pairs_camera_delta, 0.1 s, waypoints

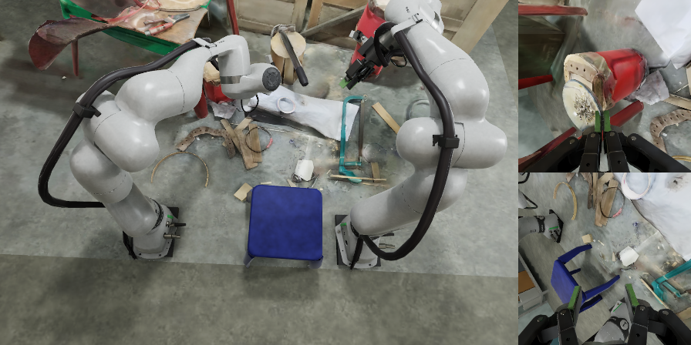R 312 -312 1080, -59 59 55, 61 -12 79, 60. L -93 -384 1191, -38 -31 87, 34 83 45, 6. Camera 1274, 2 -35 -94

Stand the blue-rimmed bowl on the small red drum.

R: position x=-1 y=+1 z=+0 rotation rx=+0.3 ry=+0.3 rz=-0.3 grip=+1 | L: position x=-11 y=-20 z=+15 rotation rx=+0.7 ry=-1.3 rz=-5.3 grip=-5
